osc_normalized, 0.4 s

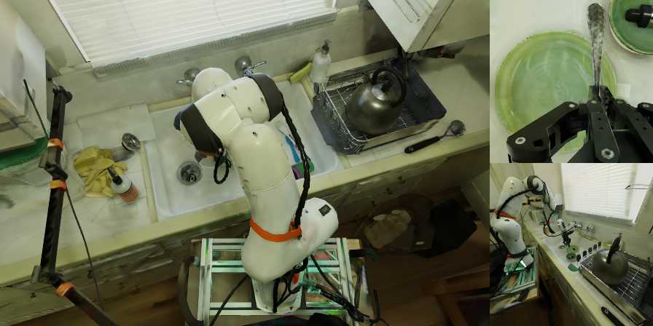R 470 188 -78, 20 -36 -91, -90 -43 -3, 8. Camera -174 107 1075, 45 0 -89, 0 -100 0

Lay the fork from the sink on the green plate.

[0.091, 0.035, -0.131, 0.018, -0.025, 0.074, 0.99]
